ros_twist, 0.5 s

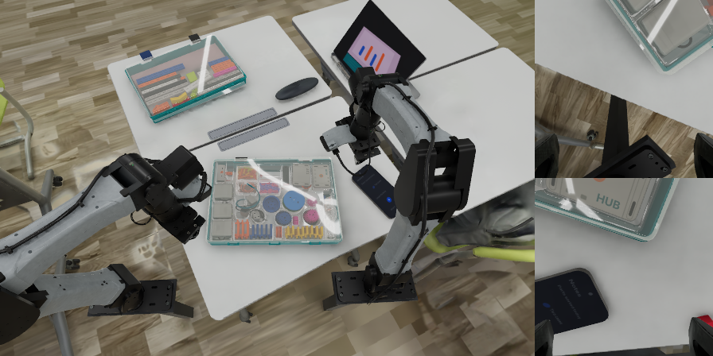R 352 -283 114, 2 -1 -100, 95 31 1, 84. L 145 168 142, 1 -4 -100, -64 -77 3, 85. Camera -95 -18 830, 45 -3 -89, -5 -100 1

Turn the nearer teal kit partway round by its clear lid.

right_twist: {linear: {x: 0.005, y: 0.028, z: -0.011}, angular: {x: -0.02, y: 0.06, z: 0.33}}
right_gripper: {position: 0.084}
left_twist: {linear: {x: -0.032, y: -0.039, z: -0.042}, angular: {x: 0.08, y: 0.05, z: -0.17}}
left_gripper: {position: 0.084}
